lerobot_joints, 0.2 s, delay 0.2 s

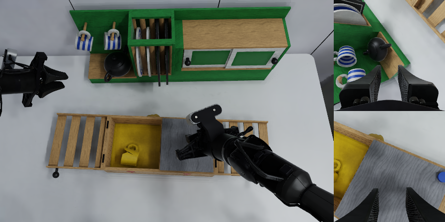R joints 37 88 -50 -4 21 19, 305 -80 144, 43 34 -83, 37 -91 -18, 28. L joints 14 118 -89 -54 64 3, 470 270 171, 34 -65 -68, -45 52 -72, 26. Camera 137 -3 799, 35 -1 -94, -5 -100 0
{"right_j1.pos": 36.5, "right_j2.pos": 88.4, "right_j3.pos": -49.7, "right_j4.pos": -3.9, "right_j5.pos": 21.2, "right_j6.pos": 19.3, "right_grip.pos": 28, "left_j1.pos": 14.0, "left_j2.pos": 118.3, "left_j3.pos": -88.7, "left_j4.pos": -54.1, "left_j5.pos": 63.7, "left_j6.pos": 3.2, "left_grip.pos": 26}

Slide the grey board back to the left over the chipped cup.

{"right_j1.pos": 30.5, "right_j2.pos": 105.0, "right_j3.pos": -75.9, "right_j4.pos": -9.1, "right_j5.pos": 55.0, "right_j6.pos": 38.7, "right_grip.pos": 28, "left_j1.pos": 9.1, "left_j2.pos": 95.6, "left_j3.pos": -58.4, "left_j4.pos": -26.0, "left_j5.pos": 50.1, "left_j6.pos": 6.6, "left_grip.pos": 29}
